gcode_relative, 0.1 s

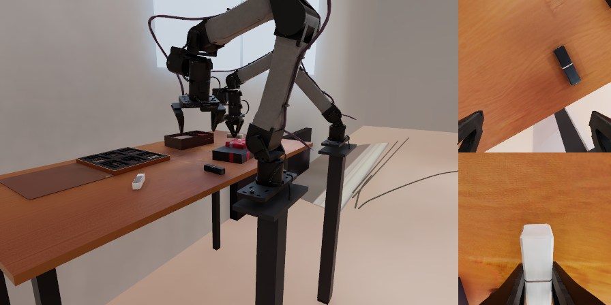R 425 -189 44, -3 -1 -100, 22 -98 0, 20. L 249 282 153, 21 -14 -97, -57 -82 0, 89. Camera -290 914 287, 54 -80 -24, -83 -56 0

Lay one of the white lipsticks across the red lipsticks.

T1 G91 G1 X-11.9 Y17.4 Z7.4 A0.0 B0.0 C8.0 S13.6
T2 G91 G1 X0.0 Y0.0 Z0.0 A0.0 B0.0 C0.0 S89.2
